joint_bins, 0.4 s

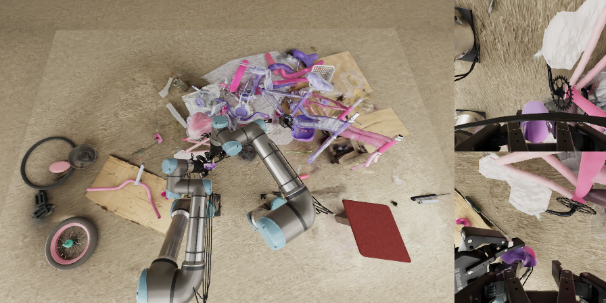R joints 117 -86 91 -77 -74 182, 289 158 285, -40 11 -91, 33 -91 -25, 54. L joints 87 -128 138 -109 -124 75, 257 202 235, 10 -56 -82, 98 18 0, 44. Camera 94 113 1248, 25 -3 -97, -3 -100 2

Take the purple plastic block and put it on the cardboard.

128 128 128 128 128 128 157 131 129 129 127 128 125 12
